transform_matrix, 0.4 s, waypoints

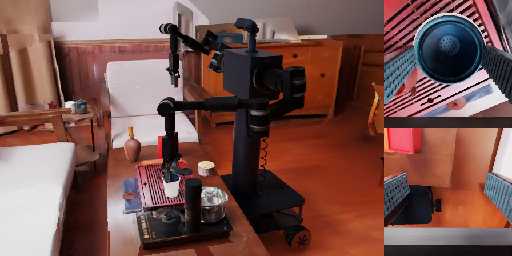R 288 -438 390, 1 4 -100, -6 -100 -4, 84. L 533 271 147, 0 0 -100, 64 77 0, 73. Camera 945 1679 919, -32 -88 -34, -94 34 0
right matrix: 0.998 -0.058 0.010 0.288 -0.058 -0.998 0.036 -0.438 0.008 -0.037 -0.999 0.390; gripper: 0.084
left matrix: -0.766 0.643 0.002 0.533 0.643 0.766 0.001 0.271 -0.001 0.002 -1.000 0.147; gripper: 0.073

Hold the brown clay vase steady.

right matrix: 0.959 -0.278 0.049 0.351 -0.282 -0.948 0.144 -0.423 0.006 -0.152 -0.988 0.351
left matrix: -0.757 0.653 0.009 0.533 0.653 0.757 -0.025 0.251 -0.023 -0.013 -1.000 0.188; gripper: 0.084
